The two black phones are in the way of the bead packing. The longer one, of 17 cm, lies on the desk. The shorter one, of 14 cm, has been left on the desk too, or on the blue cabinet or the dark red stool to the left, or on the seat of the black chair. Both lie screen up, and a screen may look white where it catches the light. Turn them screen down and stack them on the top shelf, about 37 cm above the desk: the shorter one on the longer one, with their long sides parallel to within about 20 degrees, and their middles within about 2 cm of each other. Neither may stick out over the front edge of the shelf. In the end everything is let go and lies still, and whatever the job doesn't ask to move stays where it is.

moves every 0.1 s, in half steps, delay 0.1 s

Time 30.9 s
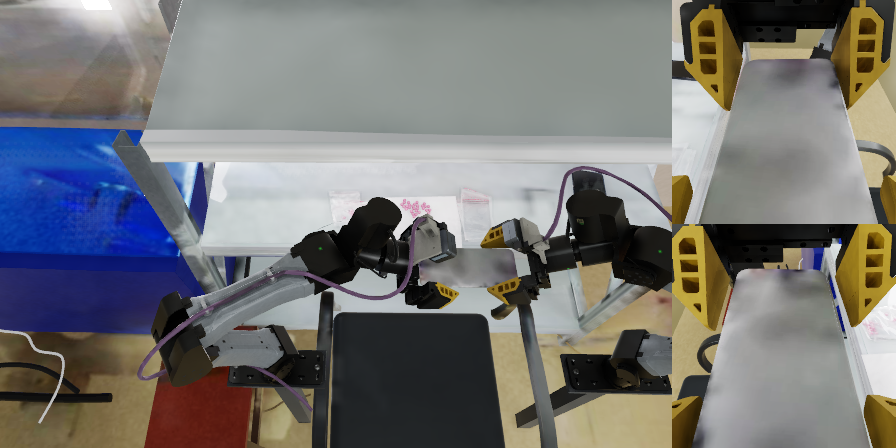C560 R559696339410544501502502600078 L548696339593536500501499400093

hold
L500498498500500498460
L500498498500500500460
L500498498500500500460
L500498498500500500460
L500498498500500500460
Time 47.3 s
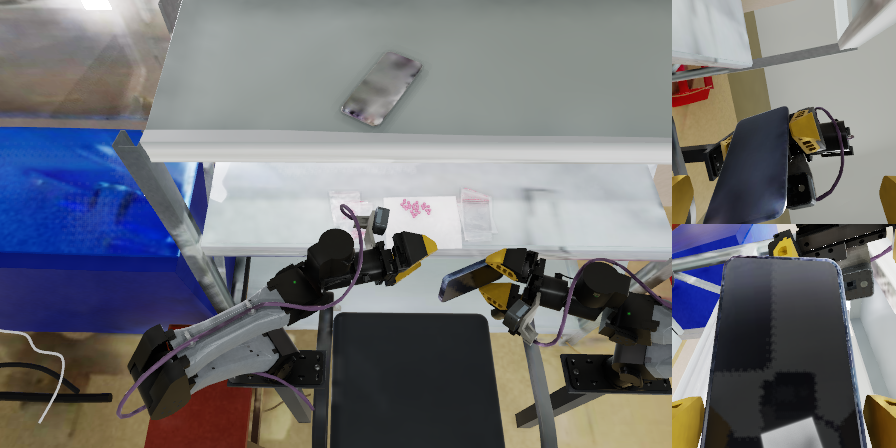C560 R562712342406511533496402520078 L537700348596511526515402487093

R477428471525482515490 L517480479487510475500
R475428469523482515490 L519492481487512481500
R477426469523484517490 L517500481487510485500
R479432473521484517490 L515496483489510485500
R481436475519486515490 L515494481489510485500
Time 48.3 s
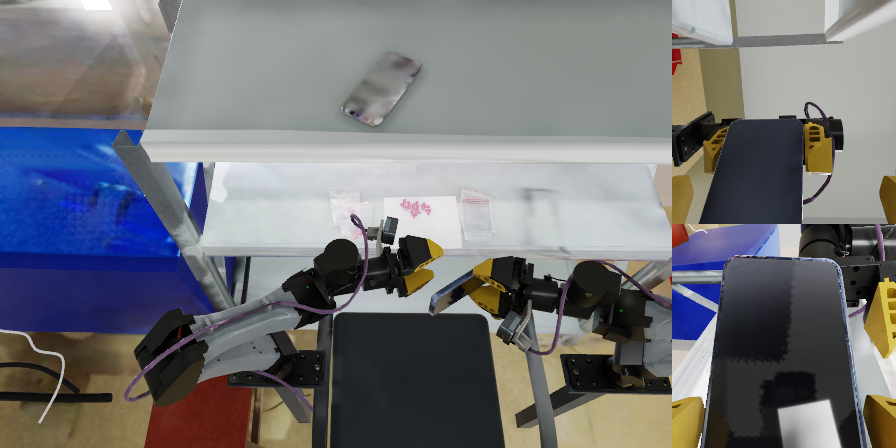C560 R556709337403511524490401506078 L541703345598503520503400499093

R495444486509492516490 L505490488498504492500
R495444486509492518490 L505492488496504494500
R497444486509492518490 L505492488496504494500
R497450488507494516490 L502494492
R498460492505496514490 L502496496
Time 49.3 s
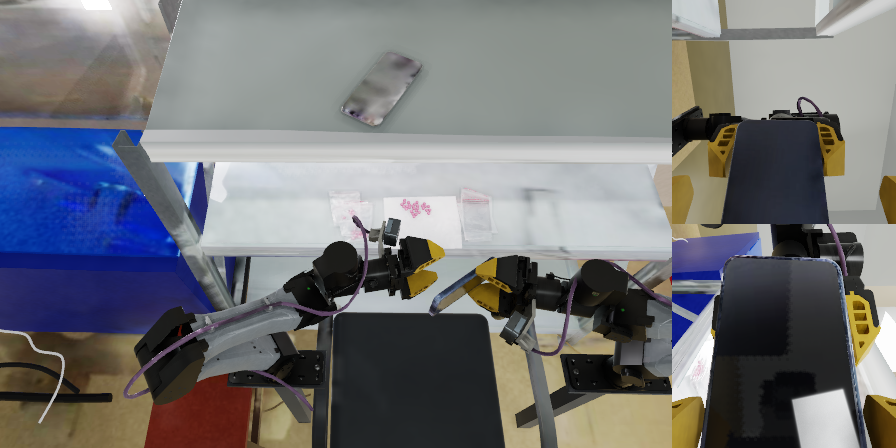C560 R554702334402502519498400501078 L542701344598499517499400500093

R502502504
R500504504
R500504502
R500504502
R500504502
R500504502
R500504500
R500504500
R500504502 L506504492
R500504502 L513508483500496500500
L517508475500494500500
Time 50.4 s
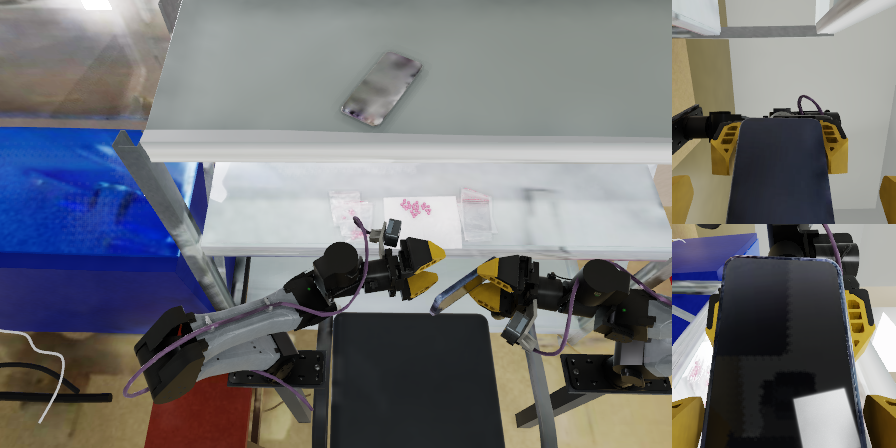C560 R555702334402502519498400501078 L543701342599499516499400501093

L515508479500488500500
R500504500 L513500485500484498500
L511496488500482496500
L504494500500482496500
L502494504500482498500
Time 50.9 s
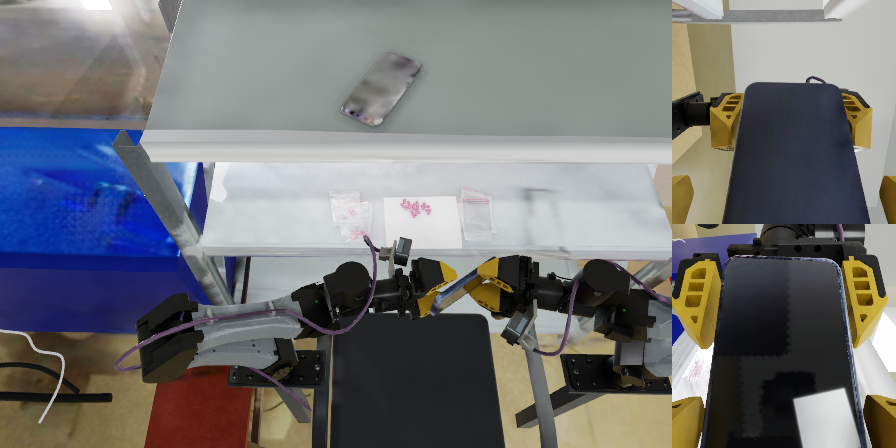C560 R555702334402502519498400501078 L547703334599500516500400502093

L500494504500484498500
L500494498500486498500
L500494498500488498500
L500494498500488498500
L498494500500488498500
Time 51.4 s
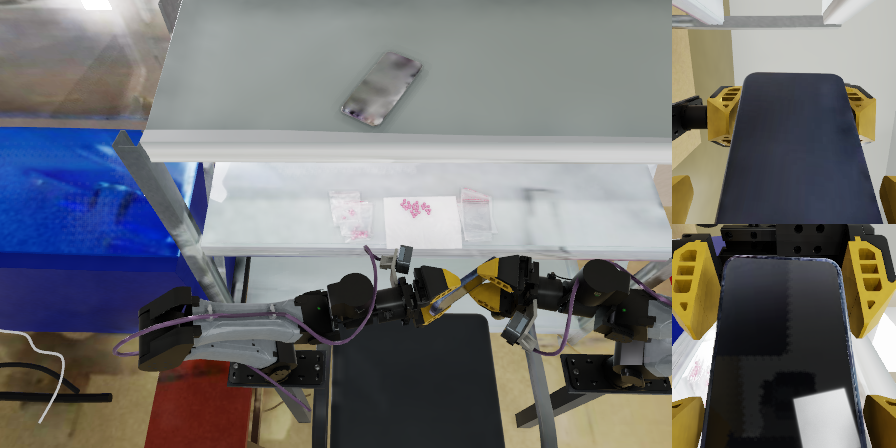C560 R555702334402502519498400501078 L548703331598500521500400502093

L498494502500490498500
L498494502500490498500
L498494506500492498500
L498494506500492498500
L498494510502494498500
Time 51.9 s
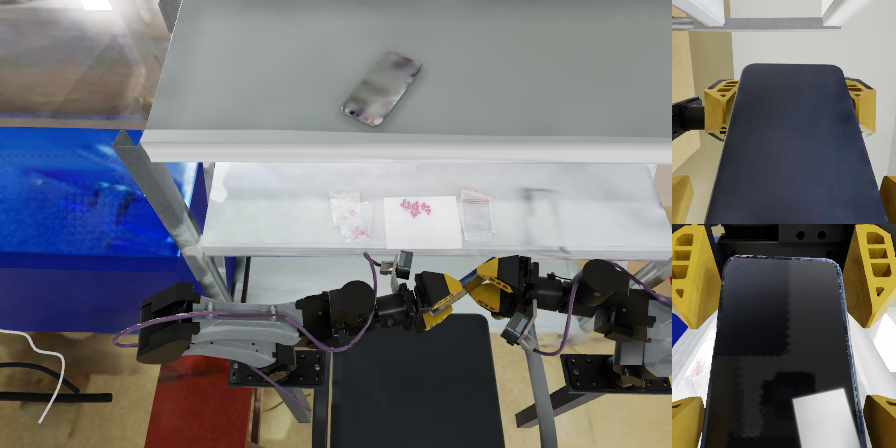C560 R555702334402503519498400501078 L548703329597500523500400502093

L498494508502494498500
L498494508
L498494508
L498494506
L498494504
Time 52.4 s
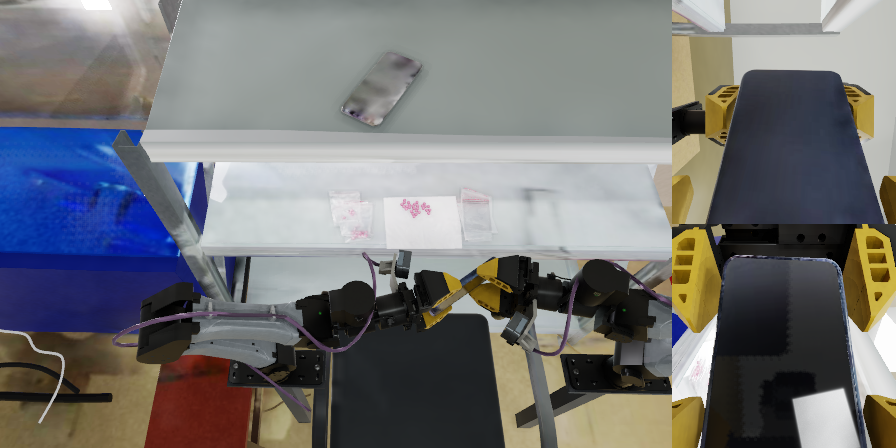C560 R555702334402503519498400501078 L548703330597500525500400502093

L500496502
hold
hold
hold
hold
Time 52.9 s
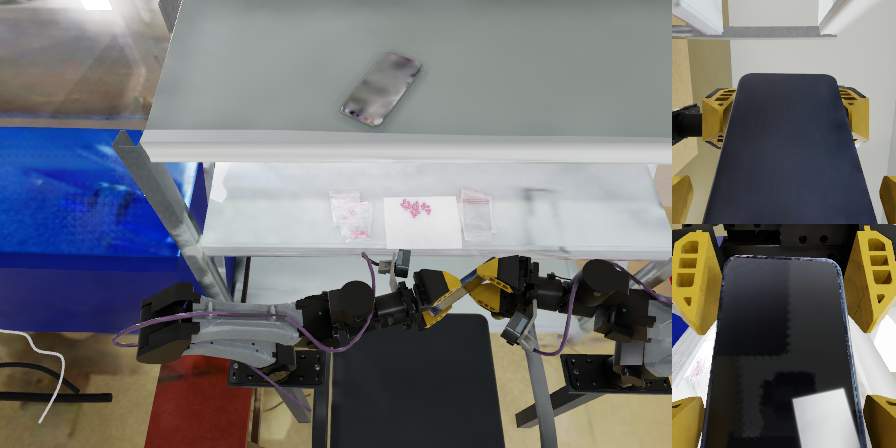C560 R555702334402503519498400501078 L547703331597499526499400502093

L500500500500500500460
L500500500500500500460
L500500500500500500460
L500500500500500500460
L500500500500500500460
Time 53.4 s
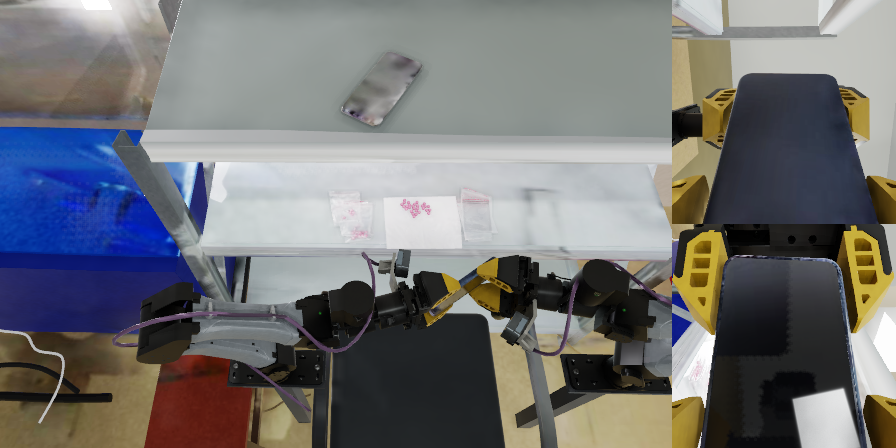C560 R555702334402503519498400501078 L547703331597499526499400501076

hold
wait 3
R500500500500502500516
R500500500500502500516
R500500502500500500514
R500506502
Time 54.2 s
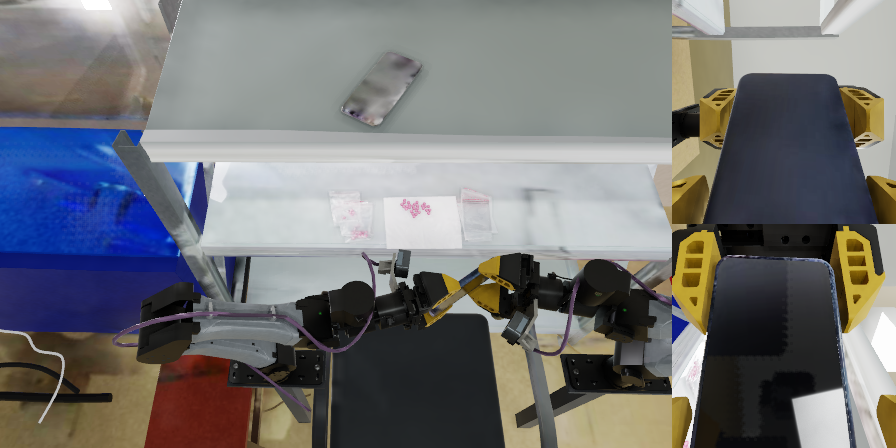C560 R555701334402501519499400501092 L547703331597500526500400501076

R500508502 L500494500
R498508500 L500494500
R498508500 L500494500
R498508500 L500494500
R514508493 L494494504
R533508486 L488496509
R559508473 L471480529508496502490
R578514464 L458468544516492509490
R570530465496500492500 L458468548519490513490
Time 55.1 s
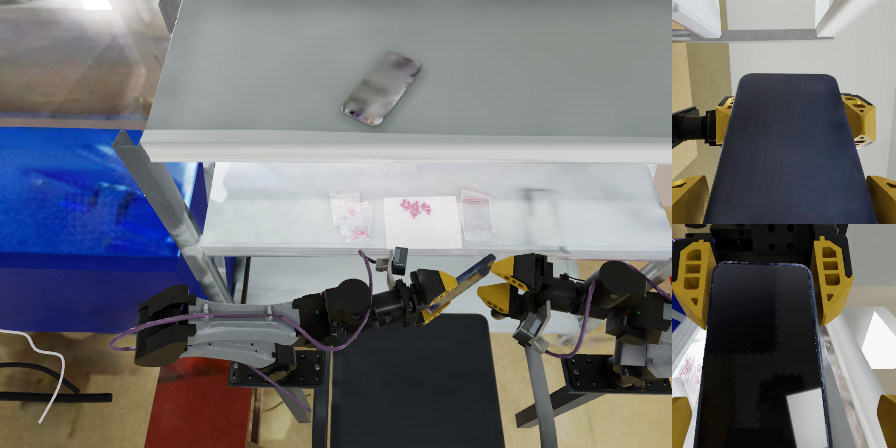C560 R561696332402496519504400499092 L545702333596499528499400500076

R559560471493502482500 L458450534527492517490
R555578479489504473500 L461434526533492520490
R535586490489504471500 L453424522537490524490
R514584499489504471500 L447426522539486528490
R496578506491504474500 L439436519534484536490
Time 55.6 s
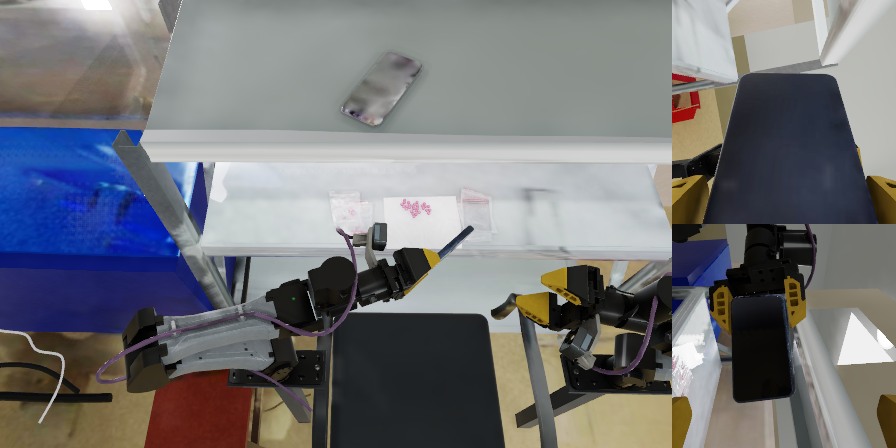C560 R574691325402489517510401497092 L537694342592505539512402483076

R492576508491504476500 L433444521532480540490
R492566506493504480500 L427446521530478545490
R492562506493502482500 L421446518526478547490
R494550504495502484500 L437464515518482537490
R496528504496502490500 L441464511516486535490
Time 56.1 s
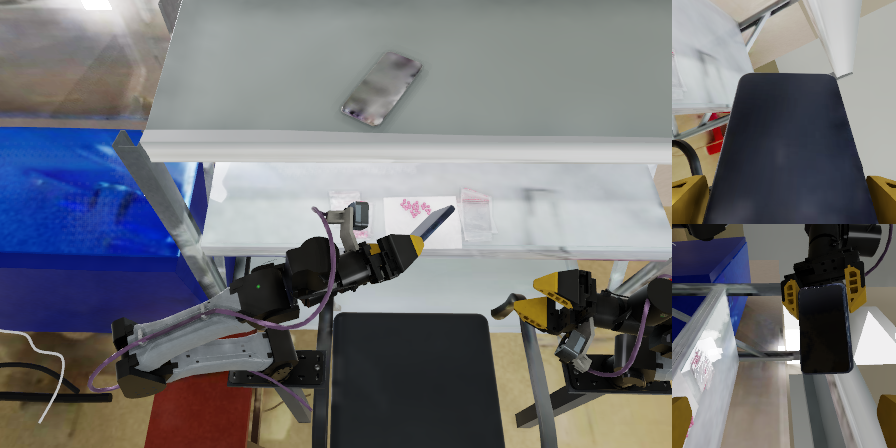C560 R574698325402498519502400500092 L525679344586515549534412468076

R498512502 L442464509516488537490
L442452507516490533490
L442436507519492527490
L442436507519494527490
L443436509519494527490
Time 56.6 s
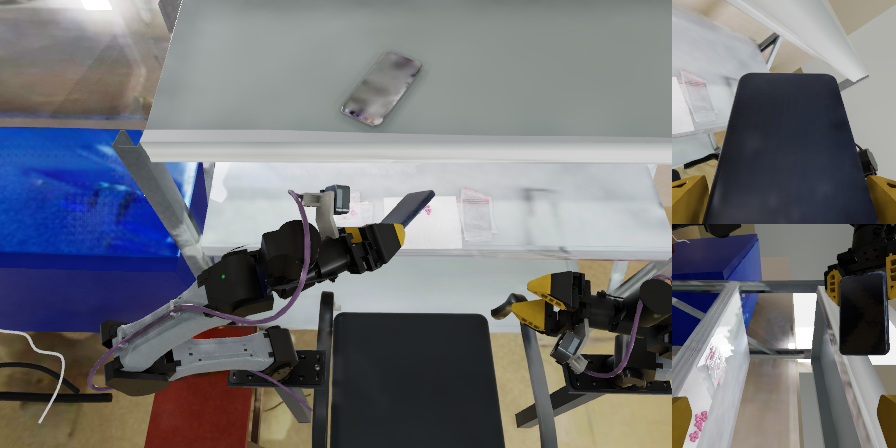C560 R573701326402502520498400501092 L516668344580523555549423460076

L449430510523496527490
L454432508525500529490
L462438504523502527490
L473440513527502531490
L483442519530504535490
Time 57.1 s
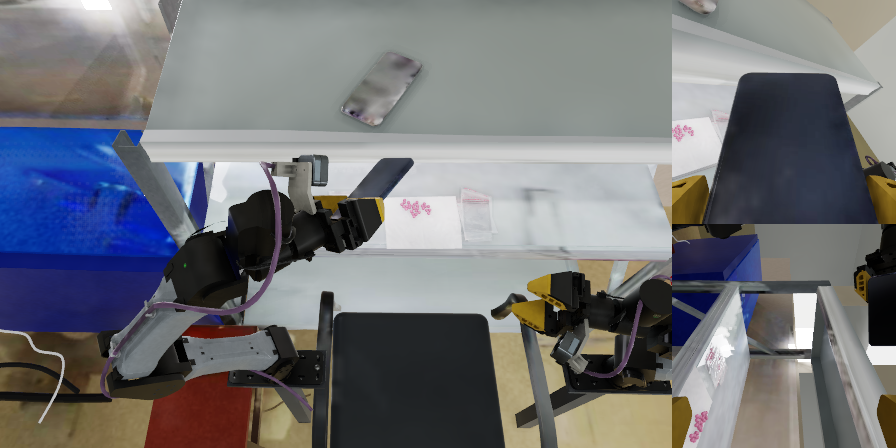C560 R573701326402502520498400501092 L507651348574524563561437452076

L498450542532500542490
L511462557532500544490
L521484565528500543490
L525494571526498543490
L519496555520500533490
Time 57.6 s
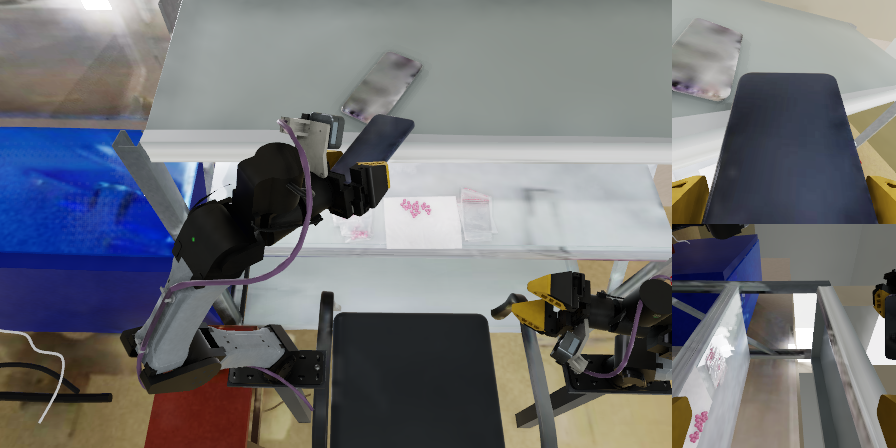C560 R573701326402502520498400501092 L508643360563529572577464447076

L517494557519498529490
L507488562519496525490
L505486568519494521490
L504486548515496515490
L506488542514498511490
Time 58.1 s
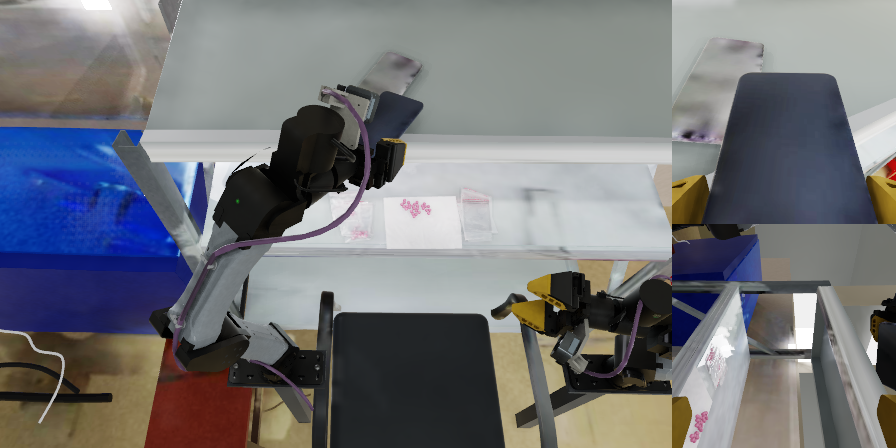C560 R573701326402502520498400501092 L513647375552537577585488448076

L504478538514498507490
L500474542514496503490
L502472540514496501490
L502474534512498499490
L503468524512498495490
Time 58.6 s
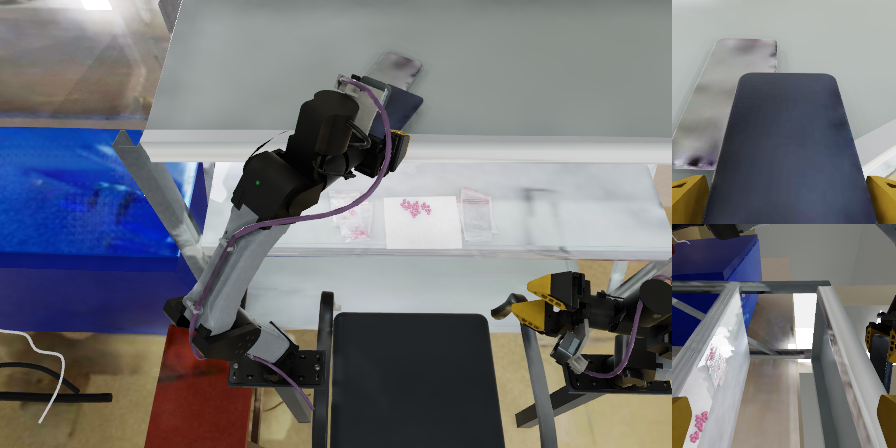C560 R573701326402502520498400501092 L513649381548540578586497449076

L501464522512498493490
L501464520512498493490
L499464524512498493490
L501466524510498492490
L501468524510498490490
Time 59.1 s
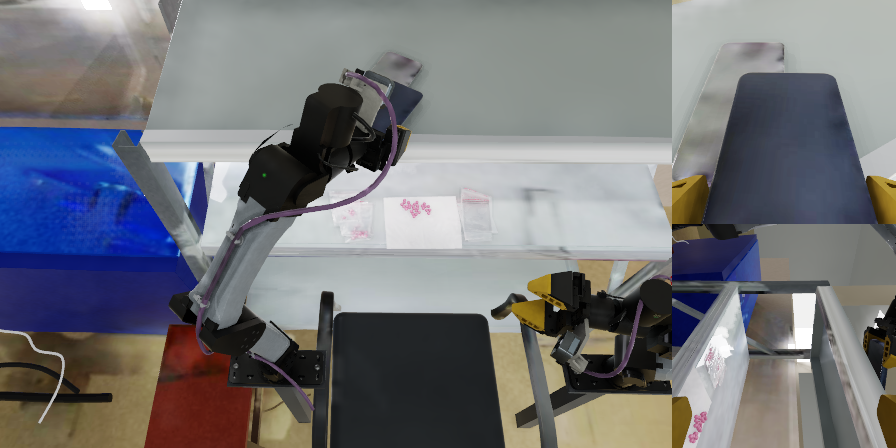C560 R573701326402501520499400501092 L514650384546541579586501450076

L503468516510500490490
L502468510508500490490
L502468508509500488490
L502470508509500488490
L502470506509500488490
L502470506509500488490
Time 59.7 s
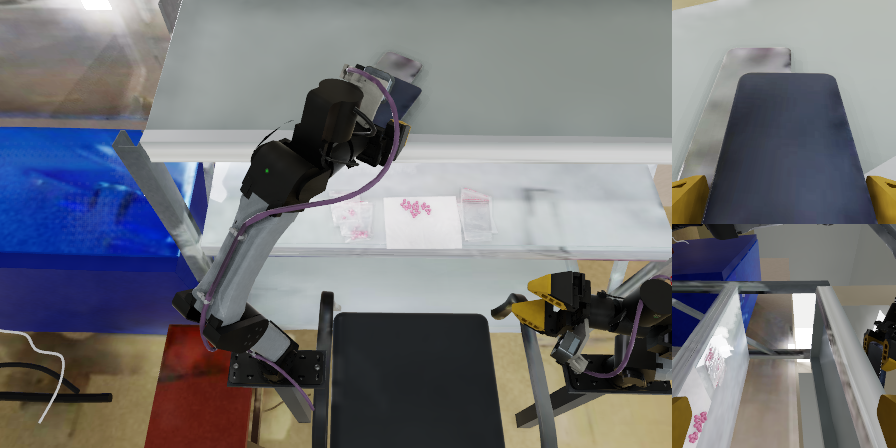C560 R573701326402501520499400501092 L513649386545540580587502451076

L502474504506502490490
L502480500504502492490
L502486498502502494490
L502492498
L502496498
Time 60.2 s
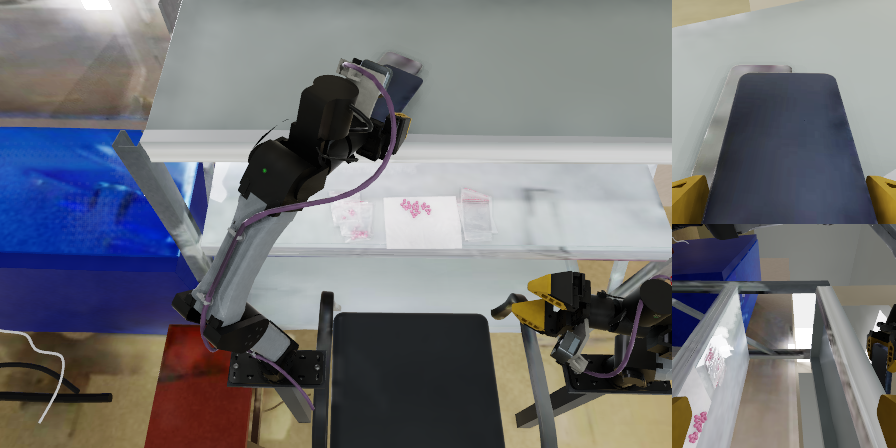C560 R573701326402501520499400501092 L514646387547535581587500450076

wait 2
L500506500
L500508502
L500508502
L500508502
L500508502
L500508500
L500506500
L501510528
L499512556
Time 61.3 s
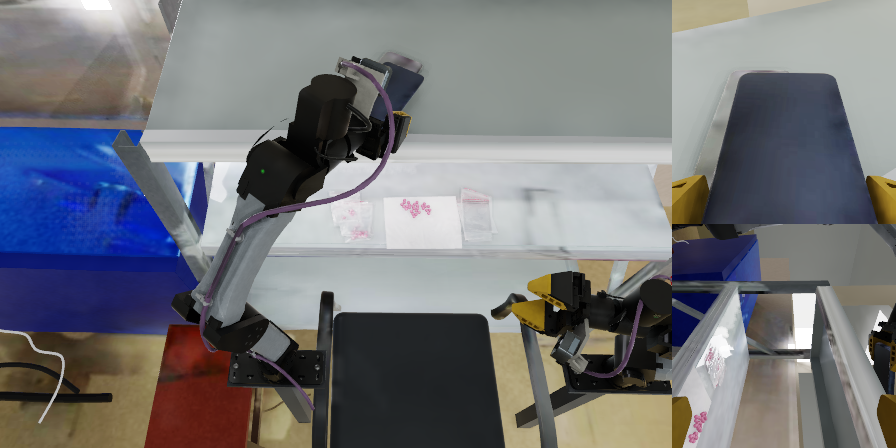C560 R573701326402501520499400501092 L514645387547534581586500450076

L501514572
L507506566
L510490537508506498490
L509482522512508499490
L507480520512508499490
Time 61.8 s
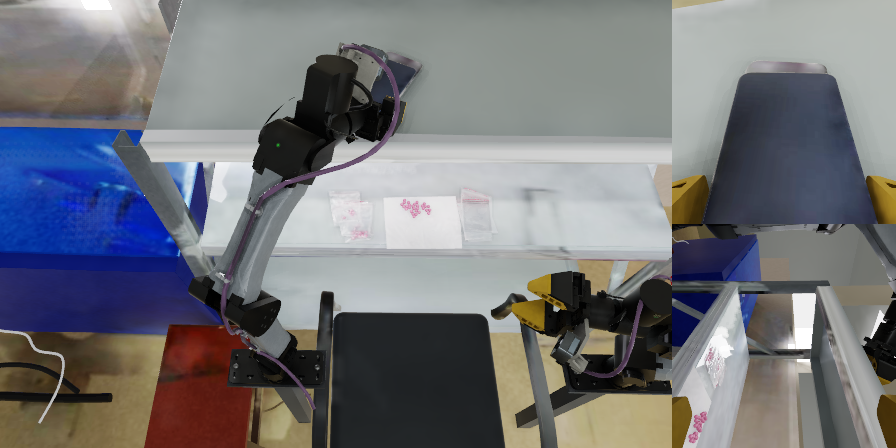C560 R573701326402501520499400501092 L513652400544540580588497453076

L505486522512506499490
L505498520508504500490
L509508514508506502490
L507514512506506502490
L506512510506504502490
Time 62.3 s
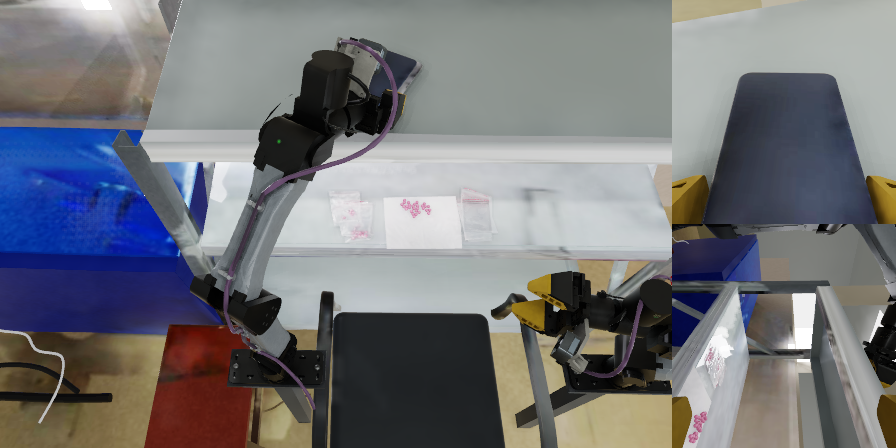C560 R573701326402501520499400501092 L513652403546537581588497452076

L500502502508504502490
L498506494506504502490
L497508488504504504490
L497506486
L495506486
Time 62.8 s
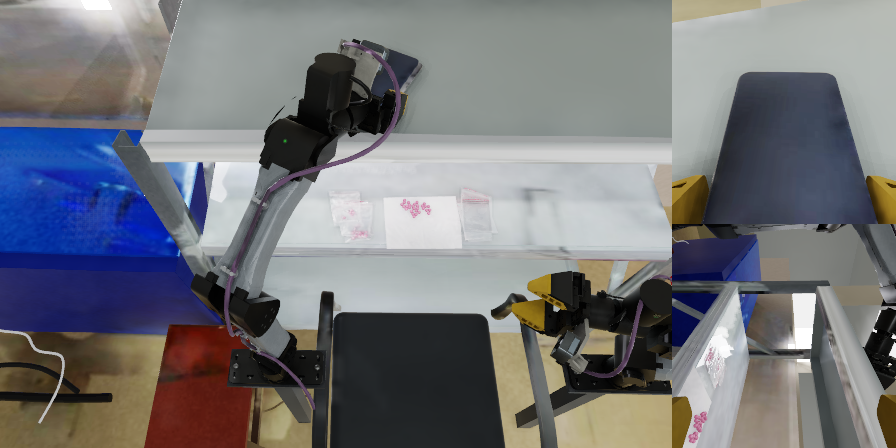C560 R573701326402501520499400501092 L514654406546535582587497452076

L495506486
L495506484
L495506486
L495506486
L497506486
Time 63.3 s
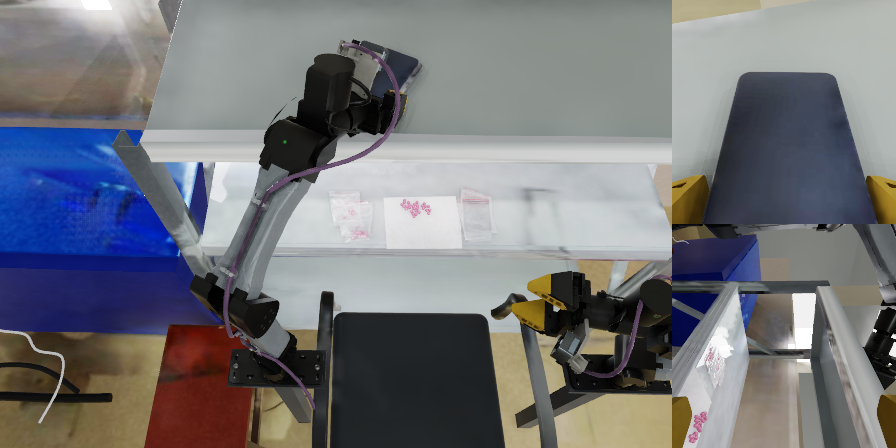C560 R573701326402501520499400501092 L514654406546534582587498451076

L497506488
L498506492
L498506494
L500506496
L500506496
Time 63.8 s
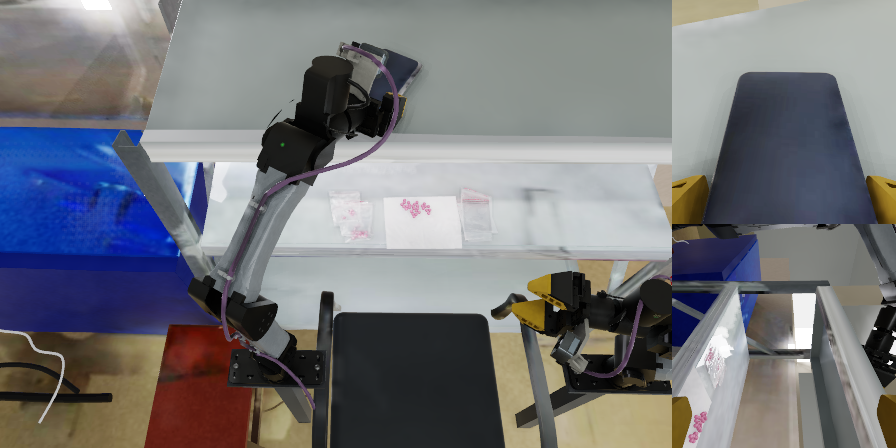C560 R573701326402501520499400501092 L514653404547534581587500450076

L500506496
L500506496
L498506498
L498506498
L500506500
L500506498
L500506500
L498506500
L500506500
L500506500
L500506500498500500518
L498506500498500500518
L500506500498500500517
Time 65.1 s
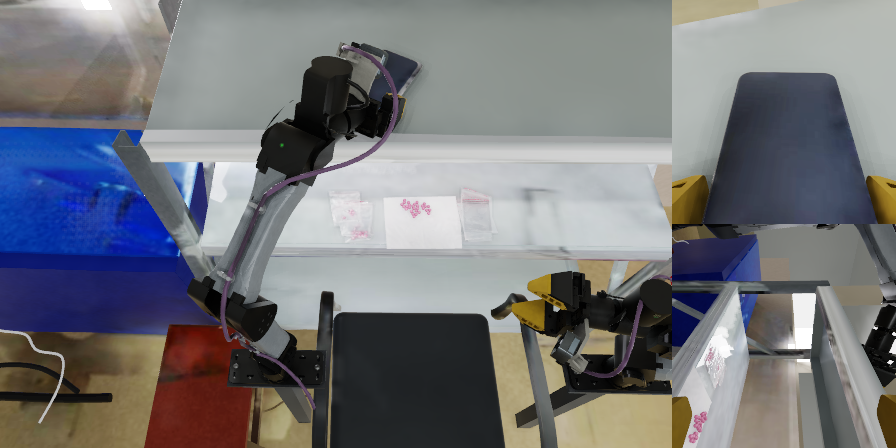C560 R573701326402501520499400501092 L513654404546536581587500450092

L502498502
L504492504
L504490504
L502480502
L500468500
L489448483
L481438469
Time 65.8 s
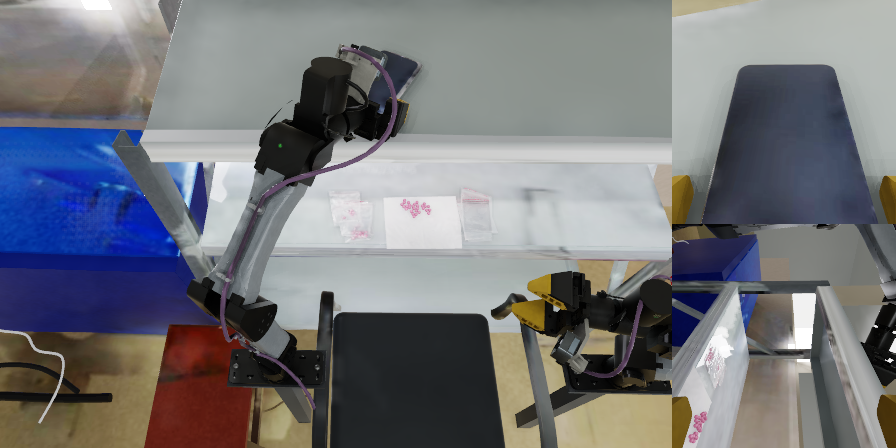C560 R573701326402501520499400501092 L512650402547534581587500450093

L472456455
L467482444492498504500
L468504450490498506500
L465502444492498504500
L463490444
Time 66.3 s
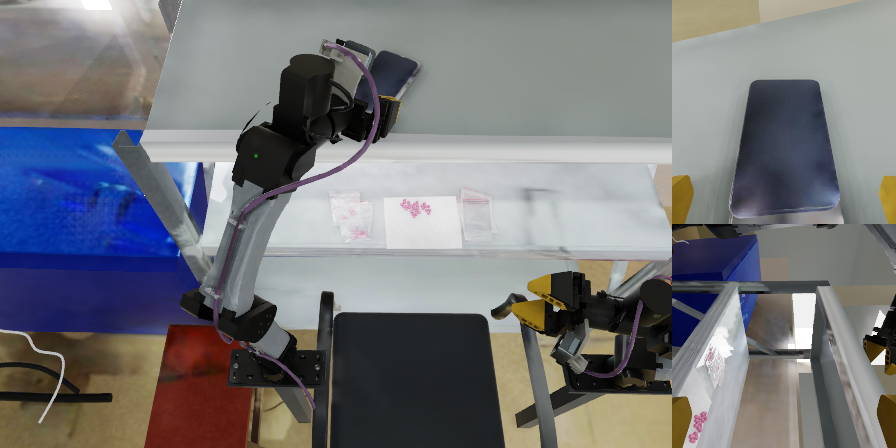C560 R573701326402501520499400501092 L508644394547534581586499450093

L466488448
L472494461
L479500473
L487504483
L489506487
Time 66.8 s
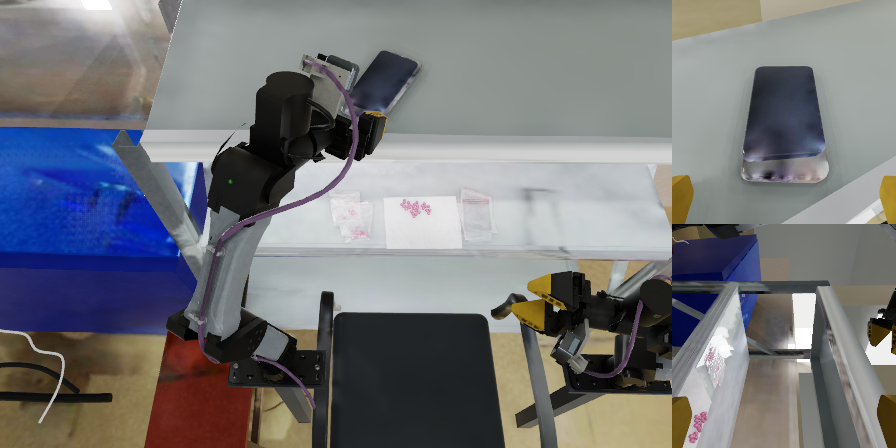C560 R573701326402501520499400501092 L502641384547534581586499450093

L489504487
L487500485
L487500485
L487500485
L490502492
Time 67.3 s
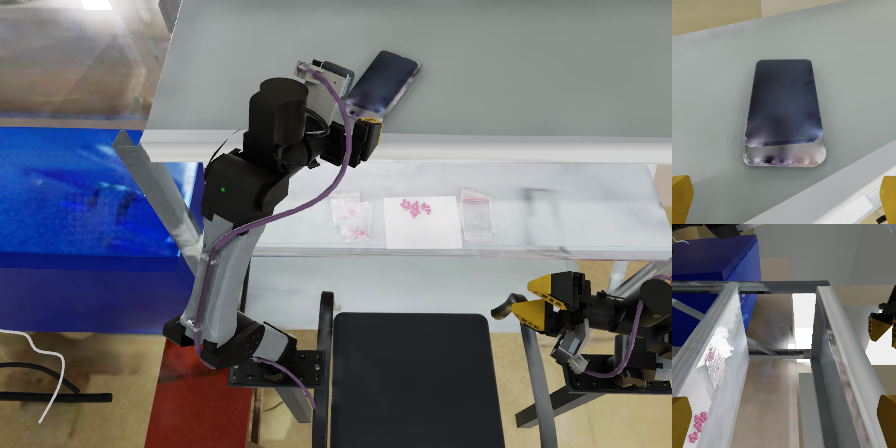C560 R573701326402501520499400501092 L501641381547534581586499450093

L492502496
L494502500
L496502502
L496502502
hold
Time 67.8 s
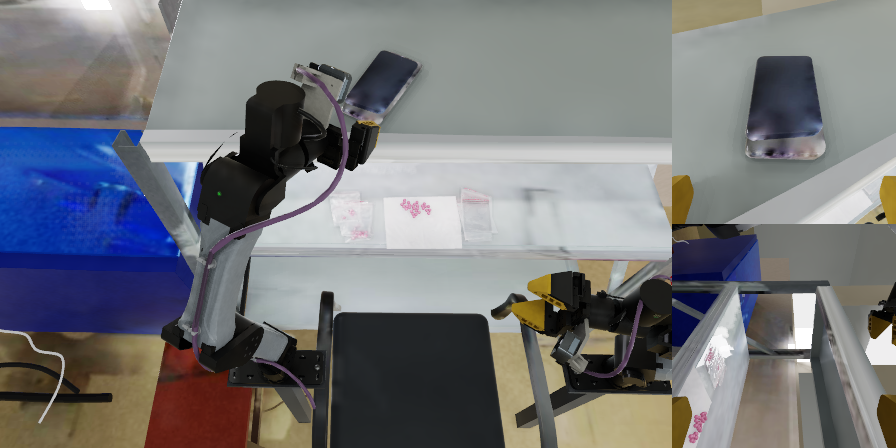C560 R573701326402501520499400501092 L500641380547535581587499450093

hold
hold
hold
hold
hold
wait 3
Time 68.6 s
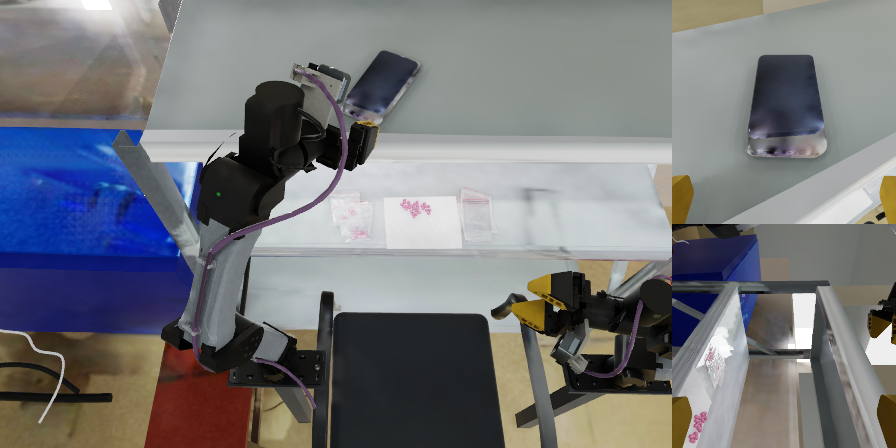C560 R573701326402501520499400501092 L499641380547535581587499450093

hold
hold
hold
hold
hold
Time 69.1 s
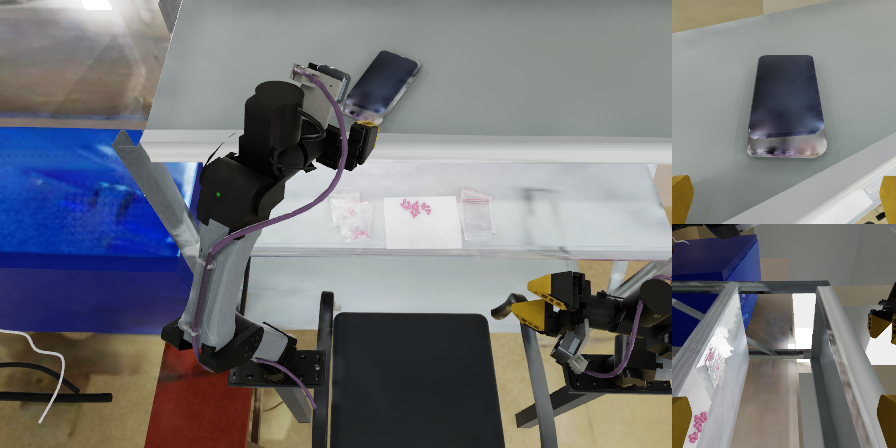C560 R573701326402501520499400501092 L499641380547535581587499450093

hold
hold
hold
hold
hold
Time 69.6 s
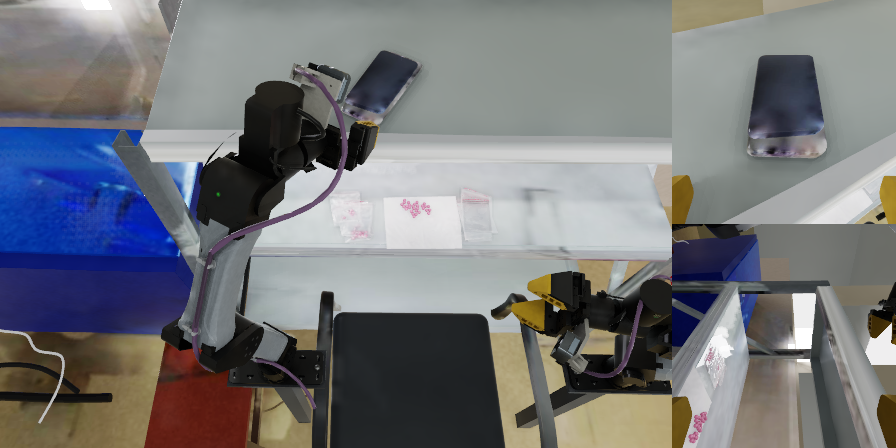C560 R573701326402501520499400501092 L499641380547535581587499450093

done
